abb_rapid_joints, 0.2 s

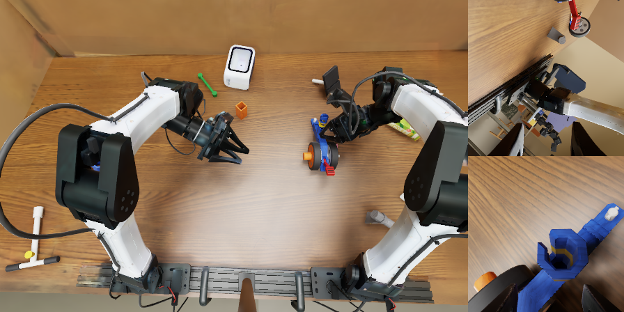R joints -9 116 82 -54 -33 -46, 395 -224 83, 13 52 -85, 63 -70 -33, 46. L joints -13 115 83 -74 64 -14, 284 25 172, -34 -85 -41, 35 -52 78, 31. Camera 42 6 748, 38 5 -92, 2 -100 -5
T_ROB_R: MoveAbsJ [-9.4,116.1,81.6,-54.2,-32.9,-45.7], vmax, fine, tool0;
T_ROB_R: g_MoveTo 45.9;
T_ROB_L: MoveAbsJ [-13.3,115.1,82.9,-74.2,64.0,-13.8], vmax, fine, tool0;
T_ROB_L: g_MoveTo 30.9;

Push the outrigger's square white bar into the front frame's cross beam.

T_ROB_R: MoveAbsJ [-10.4,115.0,84.2,-55.5,-33.1,-48.0], vmax, fine, tool0;
T_ROB_R: g_MoveTo 46.9;
T_ROB_L: g_MoveTo 30.0;
